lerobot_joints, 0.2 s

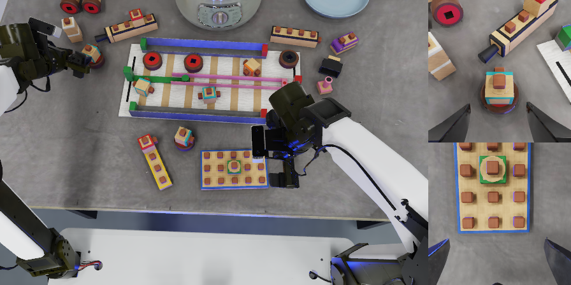R joints 28 85 61 -56 -11 -61, 235 -141 77, 0 24 -97, 100 3 1, 88. L joints 11 109 72 -11 22 24, 494 337 72, 66 -26 -71, -36 -93 0, 51. Camera -2 -28 795, 35 2 -94, 3 -100 -1
{"right_j1.pos": 27.7, "right_j2.pos": 85.1, "right_j3.pos": 60.6, "right_j4.pos": -56.3, "right_j5.pos": -11.1, "right_j6.pos": -61.3, "right_grip.pos": 100, "left_j1.pos": 11.3, "left_j2.pos": 109.2, "left_j3.pos": 72.0, "left_j4.pos": -10.7, "left_j5.pos": 21.9, "left_j6.pos": 24.5, "left_grip.pos": 58}

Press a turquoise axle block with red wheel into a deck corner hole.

{"right_j1.pos": 28.0, "right_j2.pos": 85.6, "right_j3.pos": 60.5, "right_j4.pos": -56.1, "right_j5.pos": -11.9, "right_j6.pos": -62.4, "right_grip.pos": 100, "left_j1.pos": 11.2, "left_j2.pos": 109.7, "left_j3.pos": 72.5, "left_j4.pos": -10.0, "left_j5.pos": 22.4, "left_j6.pos": 24.9, "left_grip.pos": 56}
